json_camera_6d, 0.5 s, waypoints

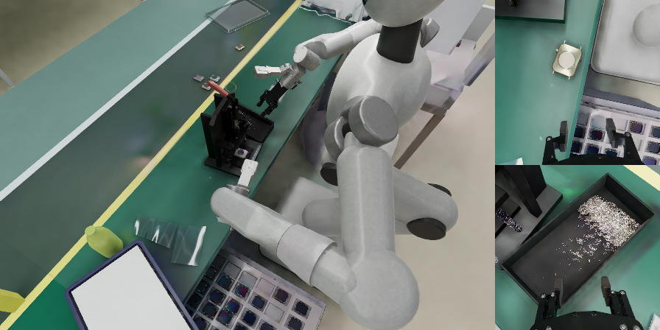R 60 -232 1141, -60 56 57, -26 -81 53, 50. L -19 154 914, 6 23 97, 97 22 -12, 50. Camera 1231, 0 -55 -83
{"right": {"position": [0.060, -0.232, 1.141], "rotation": [-0.757, -0.167, -0.632, -0.260, -0.810, 0.526], "gripper": 0.050}, "left": {"position": [-0.019, 0.154, 0.914], "rotation": [0.244, -0.947, 0.207, 0.968, 0.224, -0.115], "gripper": 0.050}}

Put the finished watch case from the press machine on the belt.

{"right": {"position": [0.090, -0.167, 1.103], "rotation": [-0.708, -0.045, -0.705, -0.442, -0.750, 0.492], "gripper": 0.050}, "left": {"position": [-0.017, 0.170, 0.901], "rotation": [0.147, -0.970, 0.193, 0.988, 0.137, -0.066], "gripper": 0.050}}
